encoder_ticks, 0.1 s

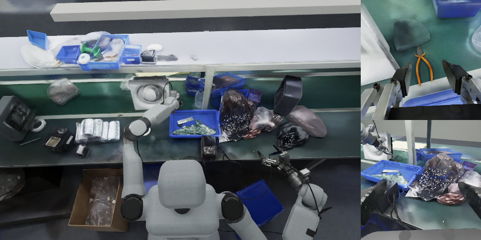R joints -125 55 122 118 65 -33 -57, 294 -464 320, 90 34 -27, 35 -94 0, 100. L joints 140 84 -83 -51 -142 25 -24, 814 19 102, 63 -11 -77, -19 -98 -1, 46. Camera -163 -5 1275, 57 0 -82, -2 -100 -2
631,2679,3432,3392,2786,1672,1394,100,3638,3002,1109,1473,427,2336,1770,46

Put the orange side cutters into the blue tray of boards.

631,2679,3432,3392,2786,1672,1394,100,3700,3058,1111,1607,425,2376,1789,54
